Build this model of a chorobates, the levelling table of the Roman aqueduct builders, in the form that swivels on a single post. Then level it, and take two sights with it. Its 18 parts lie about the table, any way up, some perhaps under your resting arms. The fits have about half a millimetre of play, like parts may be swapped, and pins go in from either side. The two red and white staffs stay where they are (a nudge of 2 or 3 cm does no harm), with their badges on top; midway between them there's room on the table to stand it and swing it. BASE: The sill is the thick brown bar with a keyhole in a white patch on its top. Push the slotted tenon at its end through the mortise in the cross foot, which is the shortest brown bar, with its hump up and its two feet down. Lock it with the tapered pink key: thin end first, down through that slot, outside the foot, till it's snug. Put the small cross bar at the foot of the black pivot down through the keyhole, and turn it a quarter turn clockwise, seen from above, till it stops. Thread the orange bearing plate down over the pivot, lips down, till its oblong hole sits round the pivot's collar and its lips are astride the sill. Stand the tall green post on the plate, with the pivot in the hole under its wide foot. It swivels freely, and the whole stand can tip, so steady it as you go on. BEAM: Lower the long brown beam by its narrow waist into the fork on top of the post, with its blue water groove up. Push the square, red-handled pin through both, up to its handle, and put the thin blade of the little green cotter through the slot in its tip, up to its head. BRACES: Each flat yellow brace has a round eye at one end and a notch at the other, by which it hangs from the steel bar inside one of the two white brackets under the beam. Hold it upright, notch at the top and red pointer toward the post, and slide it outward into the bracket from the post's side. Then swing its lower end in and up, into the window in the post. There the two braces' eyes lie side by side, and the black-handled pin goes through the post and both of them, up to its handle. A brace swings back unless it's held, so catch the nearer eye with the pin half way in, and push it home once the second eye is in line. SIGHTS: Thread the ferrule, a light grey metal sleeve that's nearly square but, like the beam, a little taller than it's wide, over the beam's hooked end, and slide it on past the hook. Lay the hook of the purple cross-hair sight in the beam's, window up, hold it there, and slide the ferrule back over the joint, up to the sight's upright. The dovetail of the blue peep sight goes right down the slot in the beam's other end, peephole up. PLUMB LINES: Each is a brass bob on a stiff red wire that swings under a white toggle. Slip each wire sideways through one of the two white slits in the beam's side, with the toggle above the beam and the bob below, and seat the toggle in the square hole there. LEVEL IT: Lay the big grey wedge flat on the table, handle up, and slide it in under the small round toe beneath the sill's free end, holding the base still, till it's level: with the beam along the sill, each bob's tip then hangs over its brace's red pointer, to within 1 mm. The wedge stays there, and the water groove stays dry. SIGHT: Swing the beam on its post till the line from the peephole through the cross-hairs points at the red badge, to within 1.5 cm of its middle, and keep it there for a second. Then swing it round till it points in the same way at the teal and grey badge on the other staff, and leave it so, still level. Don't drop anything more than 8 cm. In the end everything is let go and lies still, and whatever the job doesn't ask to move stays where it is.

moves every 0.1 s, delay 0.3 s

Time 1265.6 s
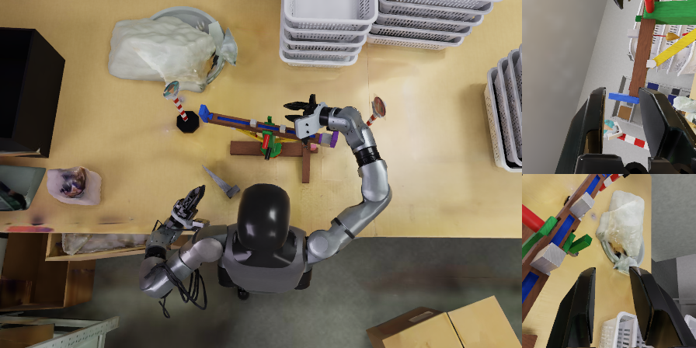C578 R519762358418548530485431570026e573743300 L462787309558460572525592531025e435775243

L502499495e501496498
L503500496
L504501497
L504501497
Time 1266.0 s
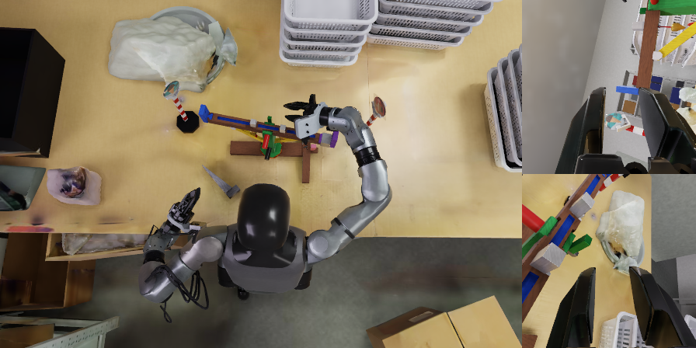C578 R519762358418548530485431570026e573743300 L459785307556460573522592534025e436773240

L504501497
L504501496
L504501496
L504501497
L504501497
L504501497
L504501497
L504501497
L504501497
L503501498
L502500499
hold
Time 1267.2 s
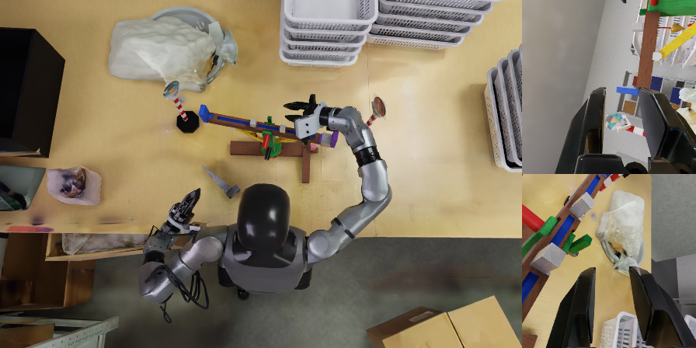C578 R519762358418548530485431570026e573743300 L460785306556461573521592533025e436773240

hold
hold
hold
R500498493501498497530
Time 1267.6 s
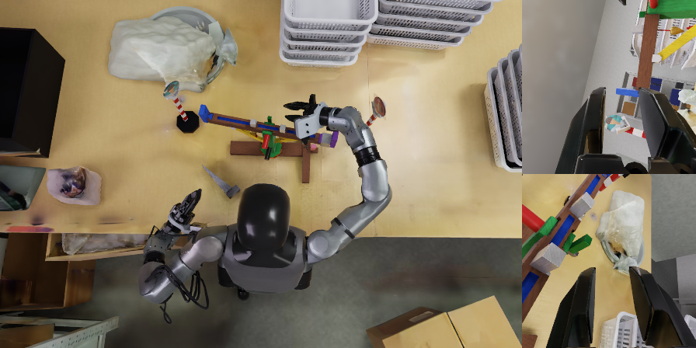C578 R519762358418548530485431570026e573743300 L460785306556460572522592533025e436772240

R499496485502496495530
R498495473502492490518
R497496466502489487500
R495499462503486484500
R494502461503484483500
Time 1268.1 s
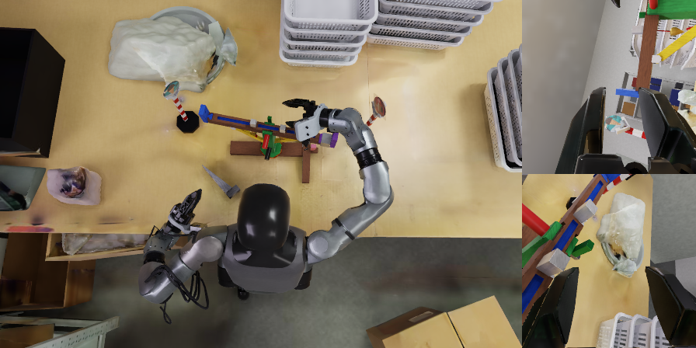C578 R518760355418550529481430568054e574741298 L460785306557461572522592533025e436772240

R492508463504481483500
R492512465504479483500
R490519469505475483500
R488524471506472483500
